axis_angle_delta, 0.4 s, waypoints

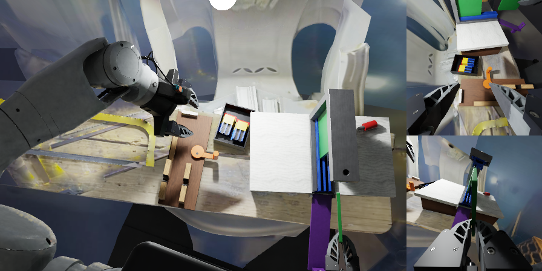R 222 -233 119, 91 18 -36, 30 -90 31, 6. L 361 154 125, 10 -57 -82, -99 -17 0, 60. Camera 88 22 992, 27 10 -96, 35 -94 0

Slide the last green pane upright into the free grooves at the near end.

right position: -0.2 0.7 0.1; rotation: 0.97 0.25 0.00 9.6; gripper: 0.0
left position: 0.0 0.0 0.0; gripper: 6.0
